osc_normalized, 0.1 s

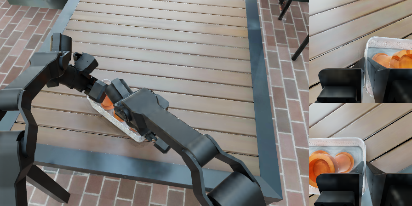R 417 46 69, 34 -12 -93, -58 -81 -10, 1. L 557 241 69, 38 -34 -86, -53 -84 10, 2. Camera 74 7 728, 55 4 -83, 7 -100 0

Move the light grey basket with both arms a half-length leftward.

[0.001, 0.038, -0.001, 0.000, 0.000, 0.000, 1.00, 0.004, 0.036, -0.003, 0.000, -0.001, -0.009, 1.00]
